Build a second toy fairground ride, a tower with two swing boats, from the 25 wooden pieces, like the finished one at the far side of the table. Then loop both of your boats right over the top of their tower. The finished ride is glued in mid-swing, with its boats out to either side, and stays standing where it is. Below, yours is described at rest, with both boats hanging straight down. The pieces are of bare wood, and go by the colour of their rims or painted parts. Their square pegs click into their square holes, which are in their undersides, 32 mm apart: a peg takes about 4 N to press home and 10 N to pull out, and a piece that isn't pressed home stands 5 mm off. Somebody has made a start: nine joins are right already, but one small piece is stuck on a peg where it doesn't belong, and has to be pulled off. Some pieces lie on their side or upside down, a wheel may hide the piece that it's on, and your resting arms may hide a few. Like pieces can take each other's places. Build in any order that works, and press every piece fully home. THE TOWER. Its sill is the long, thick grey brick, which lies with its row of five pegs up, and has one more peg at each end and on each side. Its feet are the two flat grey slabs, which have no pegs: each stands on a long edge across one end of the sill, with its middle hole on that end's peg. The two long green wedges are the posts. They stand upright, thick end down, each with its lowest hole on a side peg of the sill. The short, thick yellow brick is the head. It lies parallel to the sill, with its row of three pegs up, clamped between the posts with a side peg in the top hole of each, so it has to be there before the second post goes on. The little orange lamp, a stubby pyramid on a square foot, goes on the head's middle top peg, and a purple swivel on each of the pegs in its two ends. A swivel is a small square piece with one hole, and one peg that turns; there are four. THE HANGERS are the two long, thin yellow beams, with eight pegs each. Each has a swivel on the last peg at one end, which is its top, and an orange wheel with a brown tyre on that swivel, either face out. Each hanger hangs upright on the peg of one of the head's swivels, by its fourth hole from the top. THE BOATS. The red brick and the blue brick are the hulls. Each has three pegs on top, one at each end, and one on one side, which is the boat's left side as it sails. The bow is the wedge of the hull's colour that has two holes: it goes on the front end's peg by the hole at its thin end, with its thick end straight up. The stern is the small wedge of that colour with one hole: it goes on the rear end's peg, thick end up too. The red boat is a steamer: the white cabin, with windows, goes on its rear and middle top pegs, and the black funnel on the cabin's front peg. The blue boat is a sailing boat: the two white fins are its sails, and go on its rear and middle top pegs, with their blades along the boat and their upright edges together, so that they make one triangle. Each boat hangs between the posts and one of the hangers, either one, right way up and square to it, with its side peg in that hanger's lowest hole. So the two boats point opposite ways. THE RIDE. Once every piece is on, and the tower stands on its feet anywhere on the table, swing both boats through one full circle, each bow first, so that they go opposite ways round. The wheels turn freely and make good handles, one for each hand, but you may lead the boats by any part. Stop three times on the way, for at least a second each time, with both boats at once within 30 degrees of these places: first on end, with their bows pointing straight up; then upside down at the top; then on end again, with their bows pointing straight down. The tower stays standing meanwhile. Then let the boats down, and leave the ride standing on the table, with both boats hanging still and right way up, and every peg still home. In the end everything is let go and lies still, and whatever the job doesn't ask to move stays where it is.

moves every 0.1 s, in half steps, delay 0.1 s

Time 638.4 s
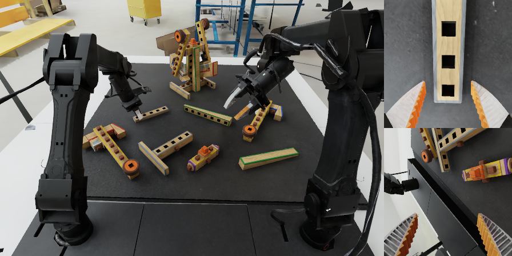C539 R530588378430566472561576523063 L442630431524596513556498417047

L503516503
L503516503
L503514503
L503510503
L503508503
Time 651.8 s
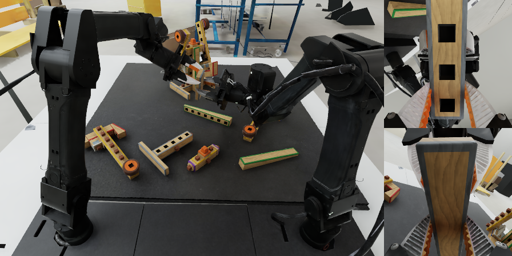C539 R507580404411499546541451577031 L506570398590542486537448577031

R502498501500500500490
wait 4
L500500500499498502533
L501500498499500502533
L500500500499500502522
R502494501
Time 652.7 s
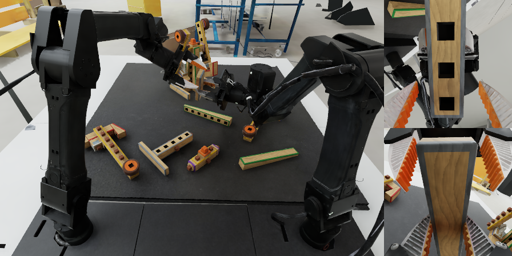C539 R507581404411500546540452578031 L506570398590542486537449578062

R502494501
R502494501 L500504500
R500494500 L500504500
R500496500 L500504500
R500496500 L479492505
R502496501 L455480511502500501500
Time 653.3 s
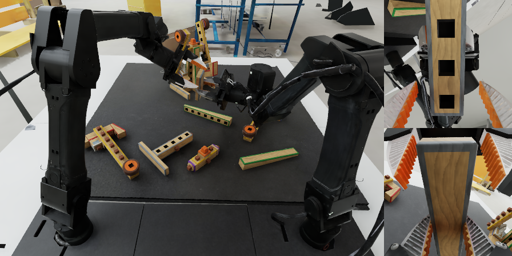C539 R507581404411500546540452578031 L506569398589542485537449578063

R502496501 L444448489518506505500
R502496501 L437432469527510508500
R500496500 L448432439535514514500
R500496500 L456424419543518517500
R500496500 L460432416550518521500
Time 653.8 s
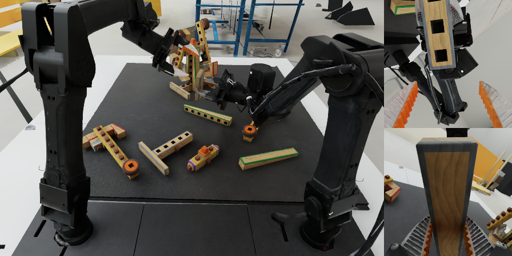C539 R507581404411500546540452578031 L498557394589545487541439568063

R502496501 L460450425553520523500
R502496501 L465486440552520526500
L472512451549522529500
L474532462548524531500
R499496497 L471546470547524533500
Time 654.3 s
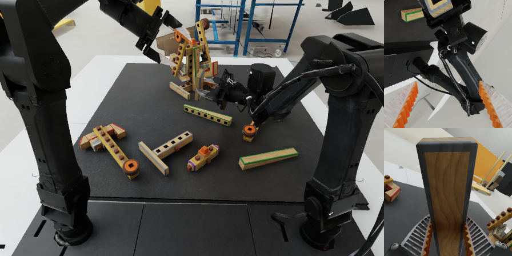C539 R507581404411500546540452578031 L493545381583555493553425541063

L470554478547526533500
L470558482549526534500
L471560491552528533500
L471562497552530533500
L473562509554530532500
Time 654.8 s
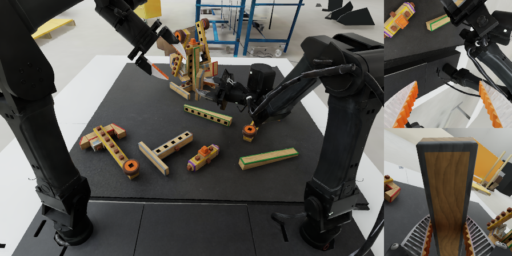C539 R507581404411500546540452578031 L489552374573569495569429514063

L473564515556532532500
L473568520556532532500
L472568522556534532500
L473570526555534534500
L471574530555536534500
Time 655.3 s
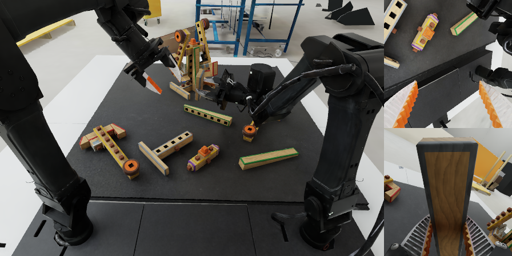C539 R507581404411500546540452578031 L484563371560580499579440484063

L471580532553536535500
L469584535553536535500
L472588539549536534500
L473592541547536535500
L480572541540528528500
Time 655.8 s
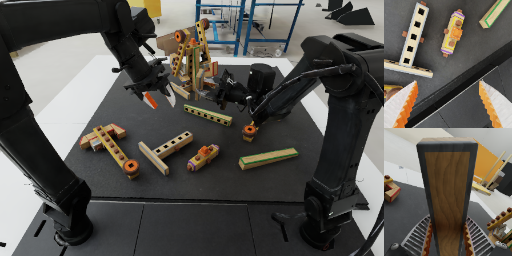C539 R507581404411500546540452578031 L480579371546589504581461456063

L480572540537526525500
L483578538534524524500
L480592535530524527500
L485570533528518522500
L485572533526518521500
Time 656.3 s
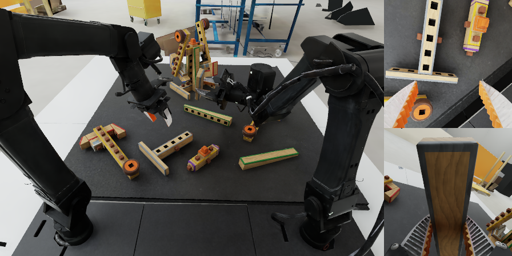C539 R507580404411500546541451577031 L477593373535593507576476439063

L484584530524518522500
L482598525519518522500
L484586524517516522500
L489576528517512517500
L494566528518510515500
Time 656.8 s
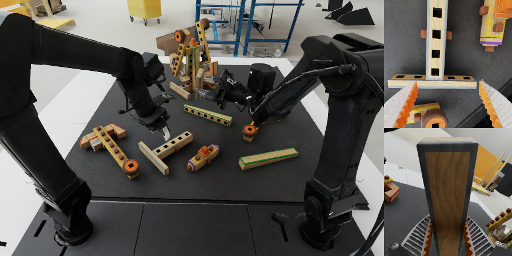C539 R507580404411500546541451577031 L475606373529595509571486431063

L493566525514508514500
L492562521512506513500
L490554520513504511500
L491548518513502511500
L490544515511502511500
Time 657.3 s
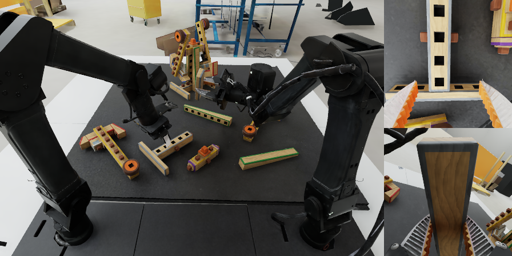C539 R507580404411500546541451577031 L475614374526596511568490427063

L491542513510502512500
L489544513508502512500
L489544511508502512500
L488540510508502512500
L488532510508502512500
